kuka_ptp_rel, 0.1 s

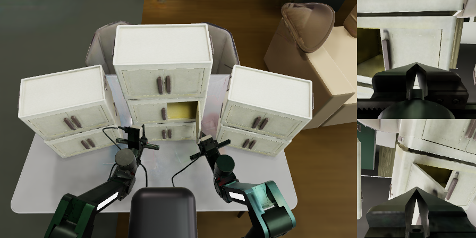R joints 17 99 29 68 -1 -15, 428 -131 241, 95 29 -5, -30 92 -24, 0. L joints -19 97 39 55 -7 1, 452 110 271, 97 -24 -6, 24 97 -1, 0. Camera 5 -5 1063, 52 -3 -85, -5 -100 1

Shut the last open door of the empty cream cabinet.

R: PTP_REL {A1 2.07, A2 1.63, A3 3.56, A4 -1.69, A5 1.42, A6 0.31}
L: PTP_REL {A1 1.57, A2 -6.10, A3 -5.06, A4 -1.30, A5 0.40, A6 0.17}
L: GRIP(41.1)
